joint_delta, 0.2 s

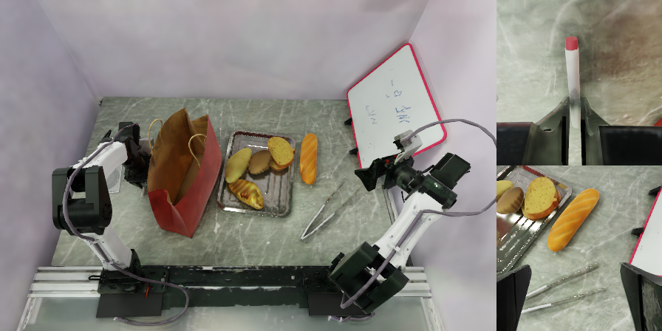R joints -46 66 62 -51 -63 -50, 268 -384 253, 83 43 -36, 45 -89 -1, 84. L joints 2 101 64 -42 0 5, 315 324 34, 20 0 -98, -2 -100 -1, 9. Camera -166 -12 971, 51 -3 -86, -1 -100 3

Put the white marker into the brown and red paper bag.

R500500500500500500501 L510436601343508510494
